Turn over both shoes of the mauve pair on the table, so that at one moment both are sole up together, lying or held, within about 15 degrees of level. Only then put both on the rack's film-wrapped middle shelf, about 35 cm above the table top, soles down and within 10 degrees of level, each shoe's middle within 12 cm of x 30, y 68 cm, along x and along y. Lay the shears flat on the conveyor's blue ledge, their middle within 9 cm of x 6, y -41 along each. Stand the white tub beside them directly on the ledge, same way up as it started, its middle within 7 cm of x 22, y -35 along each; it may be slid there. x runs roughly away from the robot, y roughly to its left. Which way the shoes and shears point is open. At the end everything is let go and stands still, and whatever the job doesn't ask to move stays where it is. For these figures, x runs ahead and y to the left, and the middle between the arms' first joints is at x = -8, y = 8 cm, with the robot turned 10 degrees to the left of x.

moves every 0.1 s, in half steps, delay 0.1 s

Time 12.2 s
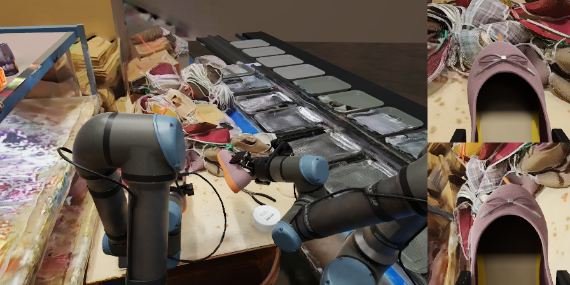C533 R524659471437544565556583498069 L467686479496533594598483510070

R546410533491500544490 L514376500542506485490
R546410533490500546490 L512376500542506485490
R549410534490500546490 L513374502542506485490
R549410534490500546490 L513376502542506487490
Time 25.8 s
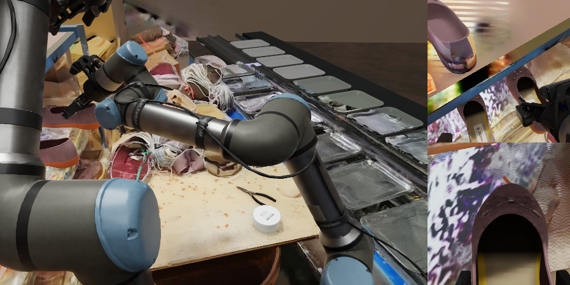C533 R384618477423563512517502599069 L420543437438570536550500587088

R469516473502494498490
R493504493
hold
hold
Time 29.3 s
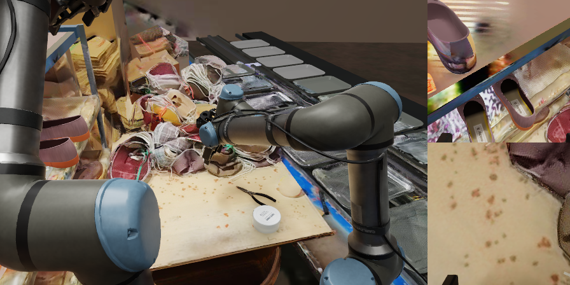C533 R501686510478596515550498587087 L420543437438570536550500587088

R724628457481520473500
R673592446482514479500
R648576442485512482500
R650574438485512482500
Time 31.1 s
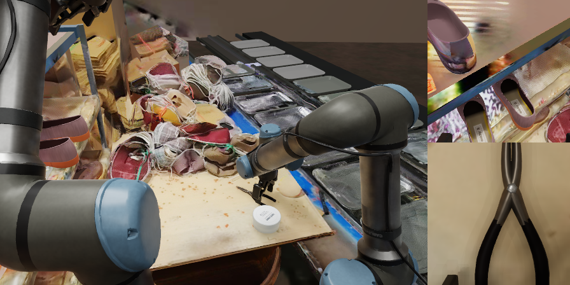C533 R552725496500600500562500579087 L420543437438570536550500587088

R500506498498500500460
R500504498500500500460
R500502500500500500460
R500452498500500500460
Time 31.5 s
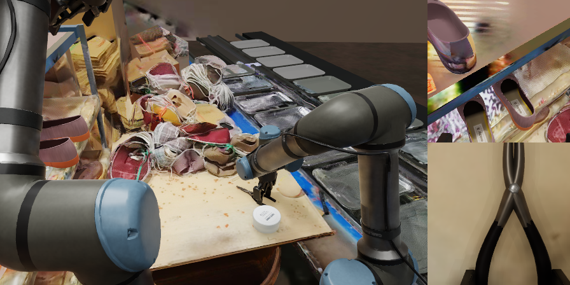C533 R552725495500600500562500578062 L420543437438570536550500587088

R500410498500500500460
R498372500500500500460
R498376502
R498420502502454500490
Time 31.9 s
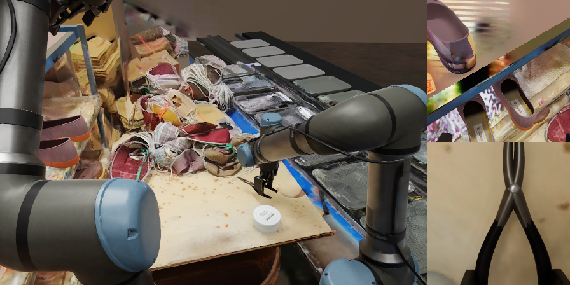C533 R552706495500600499562500578062 L420543437438570536550500587088

R498466502502406500490
R498500500500370500490
R498500500500370500490
R500500500500372500490
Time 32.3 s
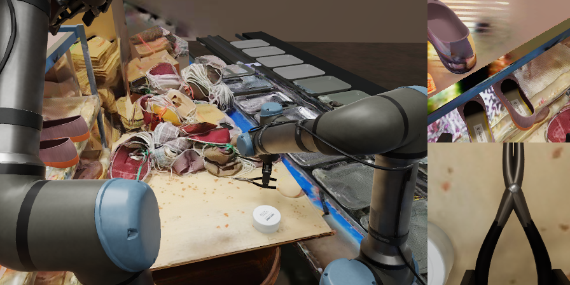C533 R552702495500600500498500600062 L420543437438570536550500587088

R500500500500372500490
R500500500500372500490
R498500500500372500490
R498500500500372500490
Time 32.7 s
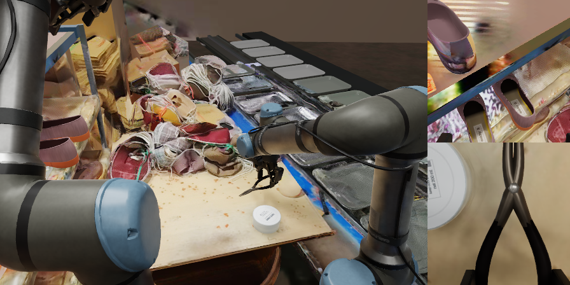C533 R552702495500600500433500574062 L420543437438570536550500587088

R498500500500370500490
R500500500500418500490
R500500500500466500490
hold
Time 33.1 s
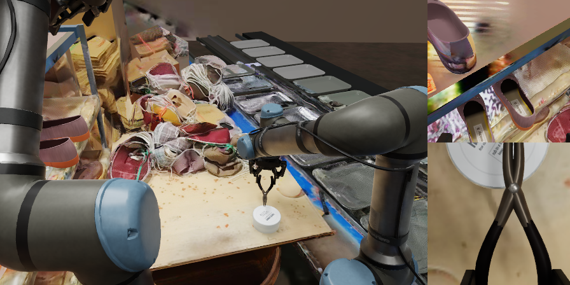C533 R552702495500600500401500516062 L420543437438570536550500587088

hold
hold
R517498495
R569494476
R640492443
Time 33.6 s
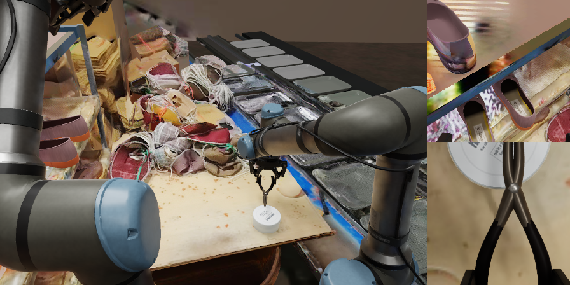C533 R556702494500600500401500516062 L420543437438570536550500587088

R702494402500502502490
R733502358
R740514316500504500490
R722528281
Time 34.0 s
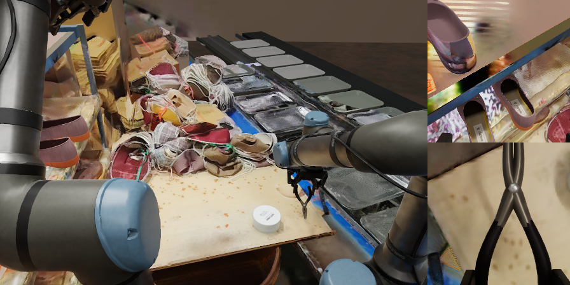C533 R596702470500600499402500518062 L420543437438570536550500587088

R633522353
R607530342500502500490
R595544319
R605562261
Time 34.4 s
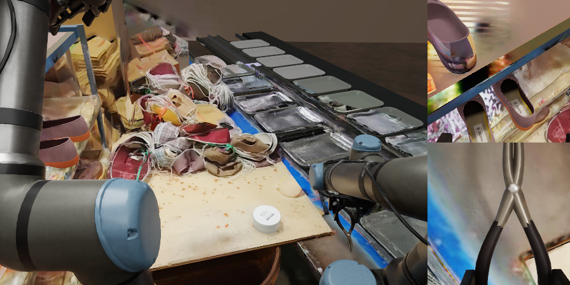C533 R622708436500600499402500519062 L420543437438570536550500587088

R563560300502502500490
R534552346
R514536406
R505516459
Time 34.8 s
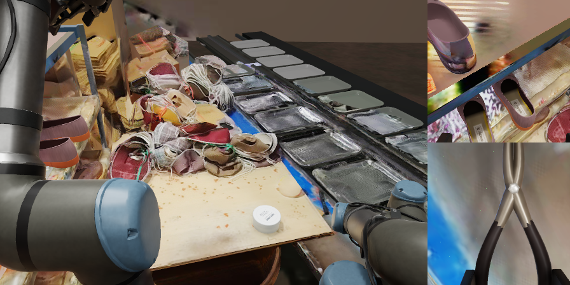C533 R630717408500600500402500520062 L420543437438570536550500587088

R500504490
hold
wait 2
R500514500
R500526500
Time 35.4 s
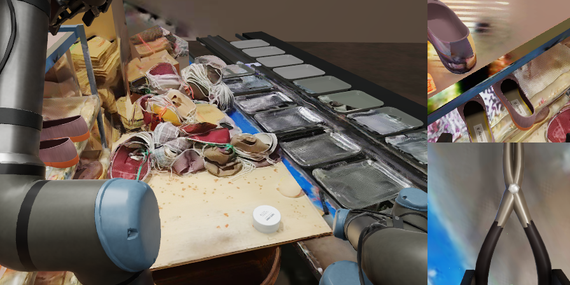C533 R631719405500600500402500520062 L420543437438570536550500587088

R500534500
R500532500
R500530498
R500520498500500500525
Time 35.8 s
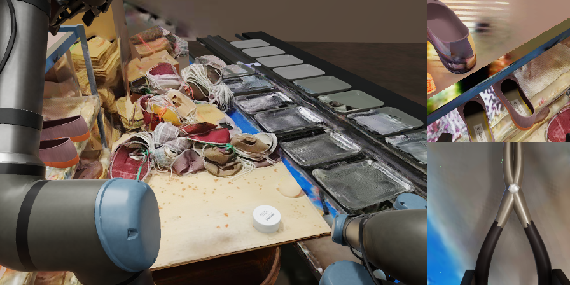C533 R631725405500600500402500520062 L420543437438570536550500587088

R500510498500500500525
R500502500500500500525
R500500500498500500519
R500454500498500500505
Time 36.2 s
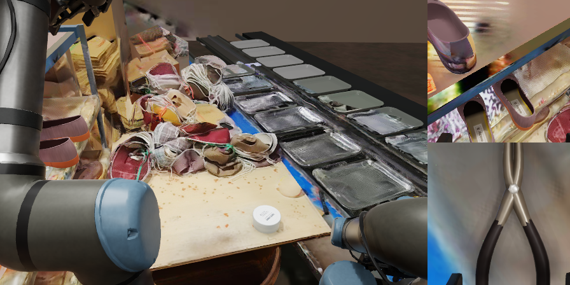C533 R630726405500600500402500520084 L420543437438570536550500587088

R500408500
R501372504
R500374502
R500420502
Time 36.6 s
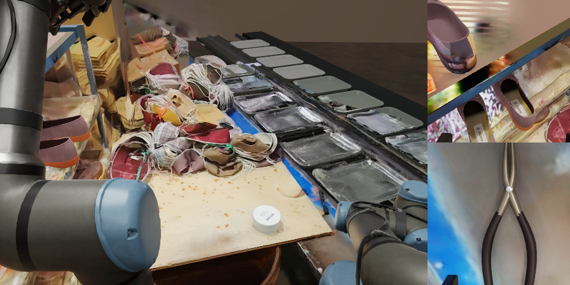C533 R630710404500600499402500520087 L420543437438570536550500587088

R502468500
hold
hold
hold
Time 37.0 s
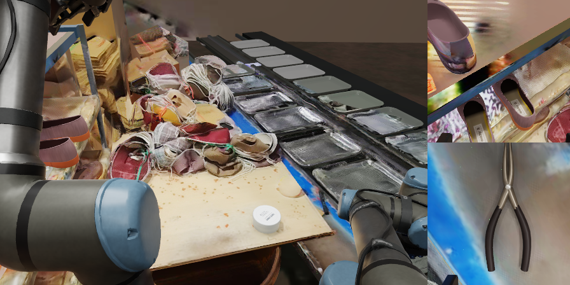C533 R630703405500600500402500520087 L420543437438570536550500587088

hold
R497500509500496500500
R490496534500482500500
R474492572500462500500
R456488607500442500500
R430488634500428500500
R401490653500416502500
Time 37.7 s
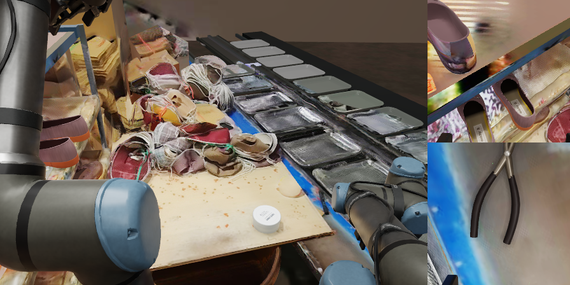C533 R623701422500600499401500488087 L420543437438570536550500587088

R366496663500406502500
R333504661500398502500
R302512646500396500500
R282520623500396500500
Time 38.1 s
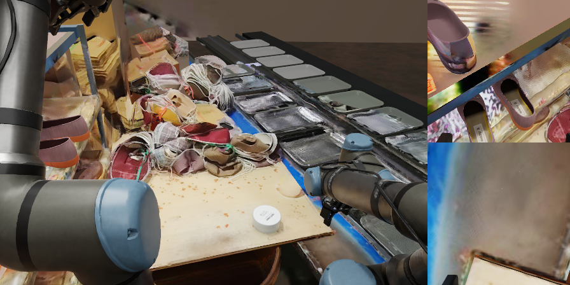C533 R600702447500600499422500438087 L420543437438570536550500587088

R269528595500400500500
R270532564500406500500
R285534535500418500500
R315532512500432502500
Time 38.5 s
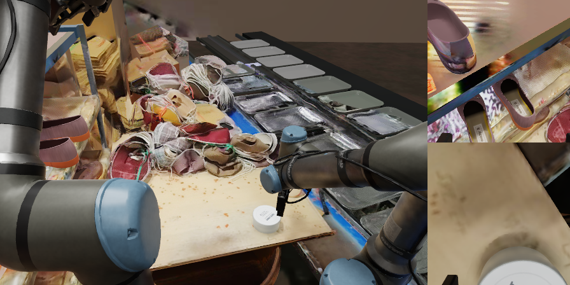C533 R558707464501600499473500404087 L420543437438570536550500587088

R356528499500448502500
R410516495500468502500
R459506499500486500500
R490500502
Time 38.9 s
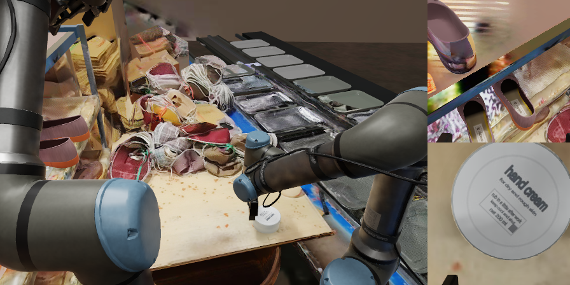C533 R534711464500600500503500400087 L420543437438570536550500587088

hold
hold
hold
R500510498500498500475
R502524498500498500475
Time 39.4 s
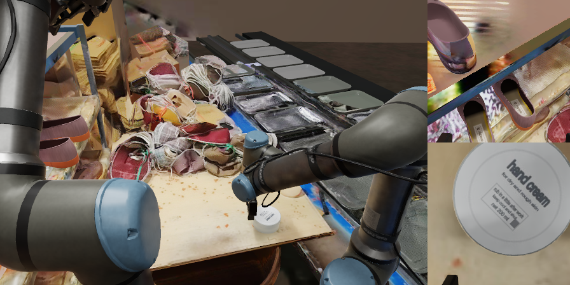C533 R534712464500600500504500400086 L420543437438570536550500587088

R504534497500498500475
R504534497500500500492
R506532497
R506534497
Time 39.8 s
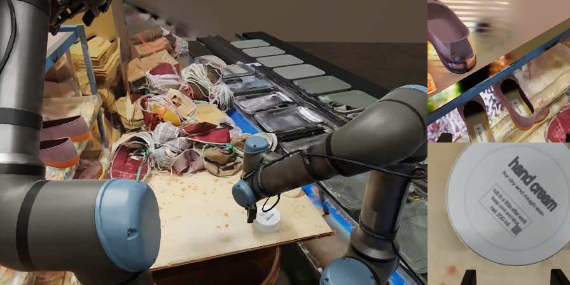C533 R534717464500600500505500400062 L420543437438570536550500587088

R506534497500498500500
R506534497
R504522497
R514510500500504500500
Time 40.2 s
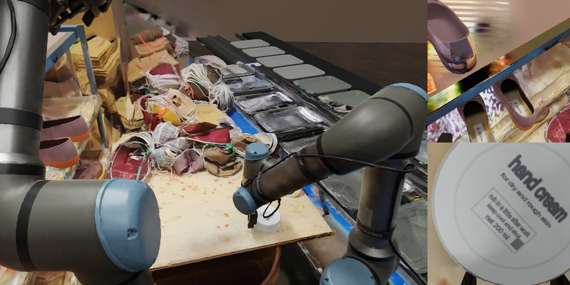C533 R535723464500600500506500400062 L420543437438570536550500587088

R525502502500506500500
R535500504500508500500
R534498506500508500500
R534498506500510500500
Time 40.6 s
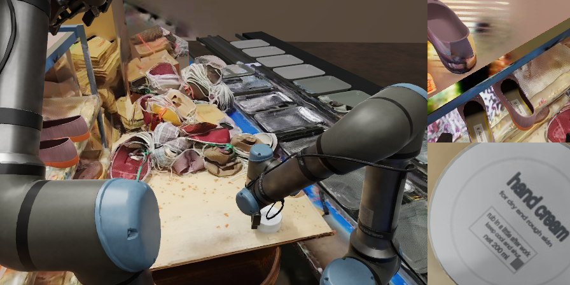C533 R540723464500600500501500400062 L420543437438570536550500587088

R533500504500510500500
R531500503500510500500
R531498503500510500500
R533498502500514500500
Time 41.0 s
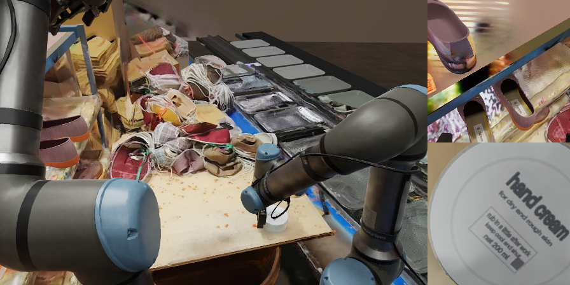C533 R545723465500600500496500400062 L420543437438570536550500587088

R535500502500516500500
R535500502500516500500
R533500504500516500500
R531498503500514500500
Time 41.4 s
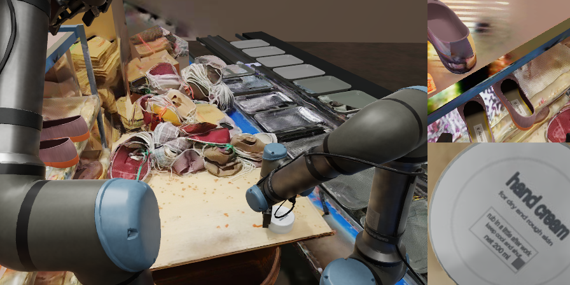C533 R551723466500600499487499401062 L420543437438570536550500587088

R531500501500514500500
R532498498502514500500
R535500500502516500500
R535498500500516500500
